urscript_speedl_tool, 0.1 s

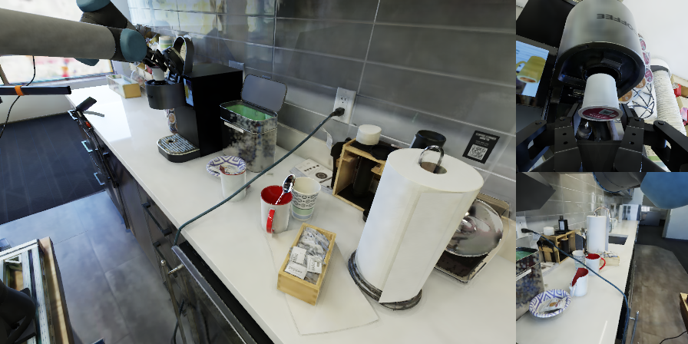R -372 194 1027, 28 71 65, -91 0 40, 46. Camera 545, 1 54 84, 100 -2 0

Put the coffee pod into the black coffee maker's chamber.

speedl(in_tool([0.017, 0.001, 0.011, 0.00, 0.00, 0.00]), a=5)
rq_move(236)
